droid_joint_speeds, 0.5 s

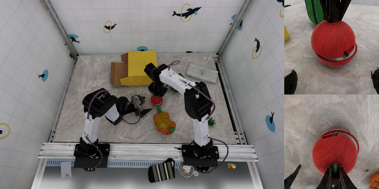R joints 38 118 98 -69 0 73, 321 -70 91, 1 1 -100, -61 -80 -2, 10. L joints -37 121 28 77 27 7, 288 -4 40, 41 -87 -26, -90 -43 1, 91. Camera -165 -14 946, 50 4 -87, 2 -100 -3

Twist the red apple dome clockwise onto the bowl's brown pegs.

[0.00, -0.01, 0.04, -0.03, 0.00, 0.02, 1.00, 0.00, 0.00, 0.00, 0.00, 0.00, 0.00, 0.00]
